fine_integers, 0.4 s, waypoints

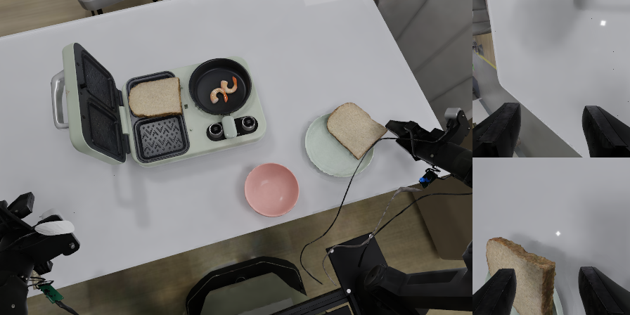R 322 -470 69, 72 16 -67, -50 -55 -67, 48. L 310 336 198, 74 11 -66, -66 -1 -75, 48. Camera 146 -15 763, 30 -7 -95, -25 -97 -1
32202,-46960,6852,-22345,10941,-8589,4836,31039,33613,19819,-17376,16385,-6636,4840

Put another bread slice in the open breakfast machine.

32595,-45038,8558,-21489,10179,-8615,4884,32642,33825,19549,-17684,15745,-7279,4923
